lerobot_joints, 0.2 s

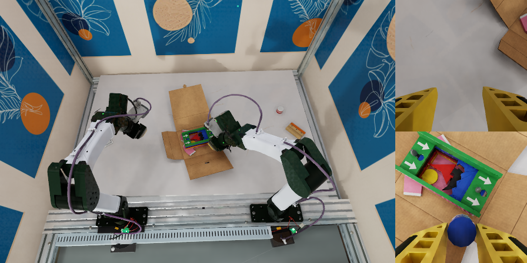R joints 36 90 52 -21 -5 -8, 298 -79 69, 37 36 -86, 70 -71 1, 30. L joints -6 82 61 -42 4 30, 340 258 135, 45 -12 -89, -56 -81 -17, 52. Camera -170 -9 956, 50 1 -86, -2 -100 -2
{"right_j1.pos": 35.6, "right_j2.pos": 90.1, "right_j3.pos": 52.0, "right_j4.pos": -20.8, "right_j5.pos": -4.5, "right_j6.pos": -8.4, "right_grip.pos": 33, "left_j1.pos": -5.8, "left_j2.pos": 81.6, "left_j3.pos": 61.2, "left_j4.pos": -42.0, "left_j5.pos": 4.1, "left_j6.pos": 30.3, "left_grip.pos": 56}

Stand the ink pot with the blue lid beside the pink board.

{"right_j1.pos": 35.9, "right_j2.pos": 92.1, "right_j3.pos": 47.3, "right_j4.pos": -14.5, "right_j5.pos": -4.5, "right_j6.pos": -7.7, "right_grip.pos": 20, "left_j1.pos": -5.8, "left_j2.pos": 81.6, "left_j3.pos": 61.2, "left_j4.pos": -42.0, "left_j5.pos": 4.1, "left_j6.pos": 30.3, "left_grip.pos": 56}
